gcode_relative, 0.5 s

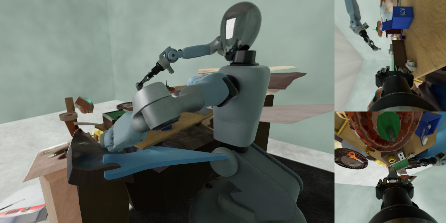R 622 98 863, 41 67 -62, -78 61 16, 49. L 519 320 711, 75 -66 -2, -2 1 -100, 28. Camera -327 901 1052, 63 -72 -29, -75 -66 -1

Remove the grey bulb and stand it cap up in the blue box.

T1 G91 G1 X-4.0 Y-39.6 Z41.7 A14.1 B5.3 C1.0 S5.3
T2 G91 G1 X9.7 Y-60.7 Z65.5 A-2.7 B-1.9 C-7.5 S43.0
